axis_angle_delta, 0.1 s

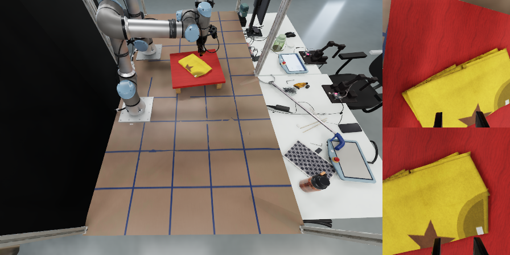R 511 -81 288, -4 21 -98, 32 -93 -21, 34. L 516 147 330, 1 -31 -95, 31 -90 29, 35. Camera 468 -1109 985, -3 50 -87, 100 0 -3

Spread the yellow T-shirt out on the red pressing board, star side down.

right position: 5.4 0.9 -7.9; rotation: -0.38 -0.17 0.91 23.8; gripper: 3.4
left position: 6.2 -0.4 -2.0; rotation: 0.10 0.30 0.95 22.2; gripper: 3.4
